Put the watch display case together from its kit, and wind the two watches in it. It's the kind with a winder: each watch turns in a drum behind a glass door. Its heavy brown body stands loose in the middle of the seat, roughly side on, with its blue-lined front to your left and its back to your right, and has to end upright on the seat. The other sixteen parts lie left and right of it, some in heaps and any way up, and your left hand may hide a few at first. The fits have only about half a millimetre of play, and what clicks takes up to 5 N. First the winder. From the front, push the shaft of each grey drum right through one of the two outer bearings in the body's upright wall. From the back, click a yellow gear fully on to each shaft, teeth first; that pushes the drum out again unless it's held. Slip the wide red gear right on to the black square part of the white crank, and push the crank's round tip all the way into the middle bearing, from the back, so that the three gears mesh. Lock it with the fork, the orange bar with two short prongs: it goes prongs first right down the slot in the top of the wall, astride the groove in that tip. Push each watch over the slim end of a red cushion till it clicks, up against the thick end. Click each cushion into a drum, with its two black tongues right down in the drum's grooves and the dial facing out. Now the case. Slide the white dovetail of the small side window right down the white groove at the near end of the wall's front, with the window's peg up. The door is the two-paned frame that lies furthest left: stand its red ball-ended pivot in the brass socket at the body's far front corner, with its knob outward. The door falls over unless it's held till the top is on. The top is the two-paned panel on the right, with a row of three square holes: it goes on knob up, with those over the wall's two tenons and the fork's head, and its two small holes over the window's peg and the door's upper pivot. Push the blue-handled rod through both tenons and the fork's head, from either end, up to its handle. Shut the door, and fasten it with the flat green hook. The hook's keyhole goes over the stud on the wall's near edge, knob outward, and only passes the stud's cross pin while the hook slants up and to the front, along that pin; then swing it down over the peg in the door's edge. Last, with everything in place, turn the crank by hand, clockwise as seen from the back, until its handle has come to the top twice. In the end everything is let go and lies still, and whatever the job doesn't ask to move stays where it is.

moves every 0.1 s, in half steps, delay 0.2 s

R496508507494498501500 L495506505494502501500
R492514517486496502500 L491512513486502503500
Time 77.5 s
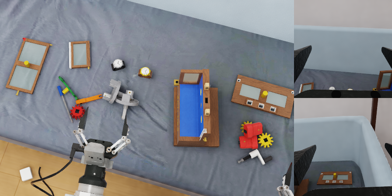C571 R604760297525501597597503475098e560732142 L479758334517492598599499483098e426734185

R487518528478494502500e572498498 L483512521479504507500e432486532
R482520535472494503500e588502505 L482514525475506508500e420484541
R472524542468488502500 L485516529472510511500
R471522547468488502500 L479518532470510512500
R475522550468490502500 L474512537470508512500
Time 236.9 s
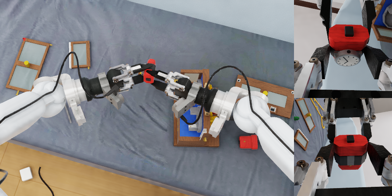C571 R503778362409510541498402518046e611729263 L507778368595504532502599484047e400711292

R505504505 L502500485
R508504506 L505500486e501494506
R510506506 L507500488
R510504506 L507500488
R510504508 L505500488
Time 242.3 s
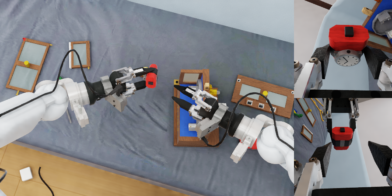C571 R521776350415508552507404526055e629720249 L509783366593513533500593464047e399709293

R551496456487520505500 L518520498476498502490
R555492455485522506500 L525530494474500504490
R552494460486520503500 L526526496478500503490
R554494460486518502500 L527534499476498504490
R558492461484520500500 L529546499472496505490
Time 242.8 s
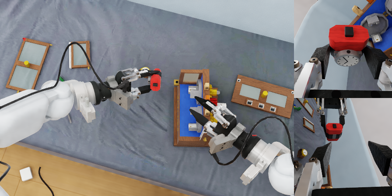C571 R535774340426510566518408534055e638715234 L512790365592523531498583444047e400709295

R555494463485518500500 L531542498476498504490
R553492464485518500500e520470433 L532546498478498503490
R561494464483518496500e519466429 L533554500476498504490
R560492466484518496500 L534554497476498504490
R562490470484516496500 L531550498480498503490
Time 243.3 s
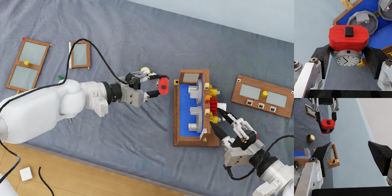C571 R550773331439522576525414544055e645706217 L520802365590534528498566425047e407713299

R564492467482516494500 L531548498482498502490
R567490471483516492500 L528548495482500502490
R565486473483514492500 L528538495486500503490e529532499
R568486475482512492500 L526528497490500502490e522528497
R571486478483512490500 L527520499492498500490
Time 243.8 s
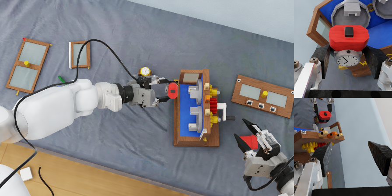C571 R565772324451535580527419553055e648695204 L526813365589540523498554416047e415718302

R574486481482510488500 L529512499
R570486484482506488500 L530504496
R565484490485506489500 L528500497
R542488495492504492500 L518498499
R532490498494502493500 L510498499
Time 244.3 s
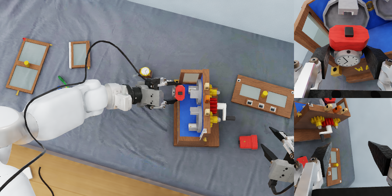C571 R583770317462554575525428565055e648683193 L532817365588542522498550414047e420723302

R532494496492502494500 L504498501
R536492497492504494500 L504498501e498508492
R528494497495502495500 L504498501e498510492
R520494499495500495500
R518496499
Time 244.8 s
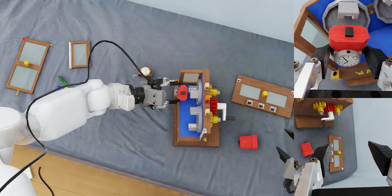C571 R590769316465560572524431568055e647679189 L533816365588542522498551414047e420724302

R521494501497502497500
R520498499495502497500
R518496499497502497500
R518496499497502497500
R512498499
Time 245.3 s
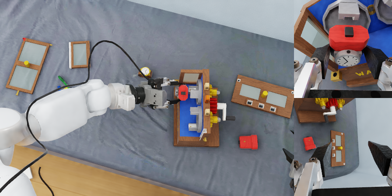C571 R593768315467563570522433571055e647678187 L533816365588542522498550414047e420724302

R507498502
R503500503
hold
hold
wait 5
L504500499
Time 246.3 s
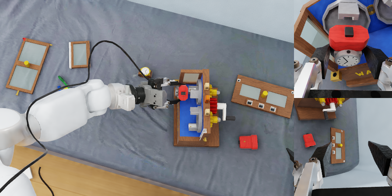C571 R595768315468565569522434572055e647678187 L533816365588542522498550414047e420724301

L508500500
L512498499
L513498501502500501490
L509496502
L506494500
L502496501
hold
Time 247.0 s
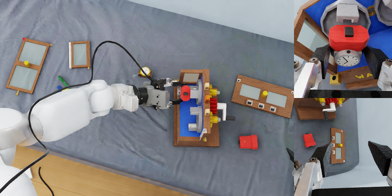C571 R595768315468565569522434572055e647678187 L535817365588542523497551414047e421725302

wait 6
L501496498500500498504
L501492496
L501496496
L500500500
L502500500
L504500499
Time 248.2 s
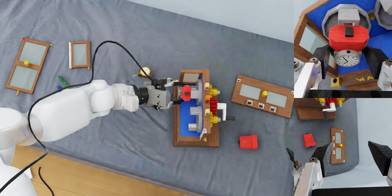C571 R595768315468565569522434572055e647678187 L536816365588542522498551414047e421724302

L506500500
L508500500
L506500500
L506498500
L509498502e502510493
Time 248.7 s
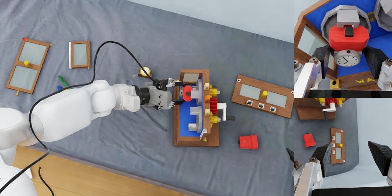C571 R595768315468565569522434572055e647678187 L537816364588542522498551414047e421725302

L511498501e502512493
L506500499
L503500497
L503500497
L503500497
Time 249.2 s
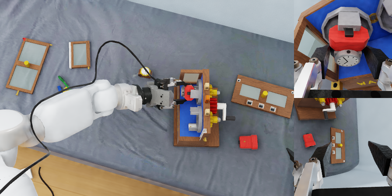C571 R595768315468565569522434572055e647678187 L538816365588542523498551414047e422726301

L503498497
L504498499
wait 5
L506500499500500502500
L510500499499498504500
L515498500
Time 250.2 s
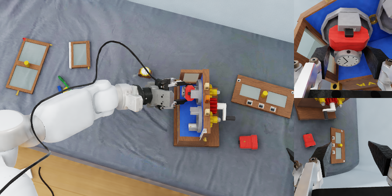C571 R595768315468565569522434572055e647678187 L539816364588542523498551414047e422726301

L513498501499498504500
L511498501
L510498499
L510500499
L510500499
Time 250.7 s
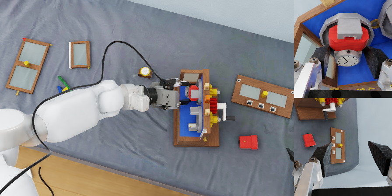C571 R595768315468565569522434572055e647678187 L541816364586545524498550414047e422726302

L510498499
L511498501
L510498499
L510496499
L510496498
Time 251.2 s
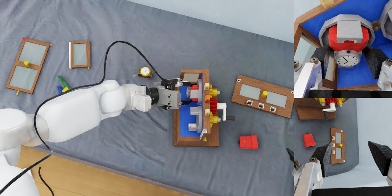C571 R595768315468565569522434572055e647678187 L542816365586545524498550414047e423726302

L510496498
L510496498
L510496498
L510496498
L510496498
L510496498
L510496498
L510496498
L510496498
L510496498
R499518504493500498500 L506498499500500500490
R498538509488498495500 L500500500
R496554516484496496509 L500500500500500500514
R496566517480496495509 L502498500500500500507
R496554517484498494506 L500500500500500500505
R492552510484496494500 L495502503
